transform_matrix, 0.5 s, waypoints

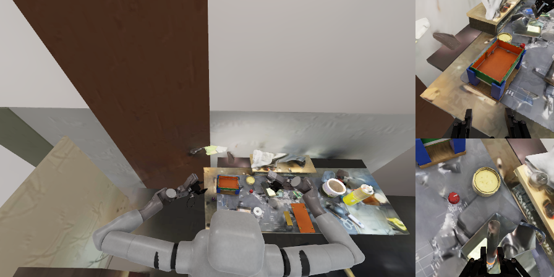R 456 -348 103, 36 33 -87, 86 -49 17, 15. L 410 126 159, 48 -73 -50, -84 -55 0, 49. Camera -63 66 1197, 65 3 -76, 4 -100 -1
right matrix: 0.370 0.855 0.364 0.456 0.810 -0.489 0.325 -0.348 0.456 0.174 -0.873 0.103; gripper: 0.015
left matrix: 0.268 -0.838 0.475 0.410 -0.418 -0.546 -0.726 0.126 0.868 -0.004 -0.497 0.159; gripper: 0.049

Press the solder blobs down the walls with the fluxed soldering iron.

right matrix: -0.157 0.915 0.371 0.462 0.969 0.070 0.236 -0.373 0.190 0.397 -0.898 0.129; gripper: 0.000
left matrix: 0.269 -0.838 0.475 0.410 -0.417 -0.546 -0.727 0.125 0.868 -0.003 -0.496 0.159; gripper: 0.050
